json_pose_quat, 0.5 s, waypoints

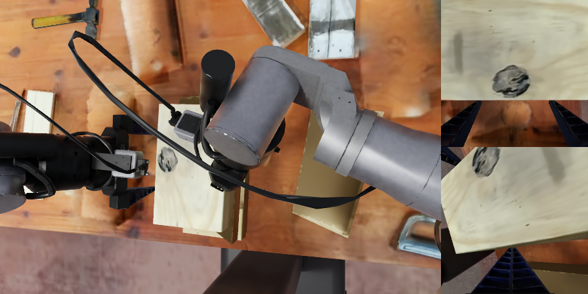R 285 -36 170, -29 40 -87, 84 -33 -43, 0. L 296 122 172, -1 -46 -89, -100 4 -1, 103. Camera 322 -210 804, 0 30 -95, 1 -95 -30
{"right": {"position": [0.285, -0.036, 0.170], "rotation": [0.257, -0.814, -0.520, 0.013], "gripper": 0.000}, "left": {"position": [0.296, 0.122, 0.172], "rotation": [0.167, 0.671, -0.703, 0.168], "gripper": 0.103}}

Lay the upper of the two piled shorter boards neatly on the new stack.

{"right": {"position": [0.285, -0.032, 0.169], "rotation": [0.265, -0.812, -0.519, 0.005]}, "left": {"position": [0.293, 0.116, 0.169], "rotation": [0.179, 0.665, -0.703, 0.177]}}
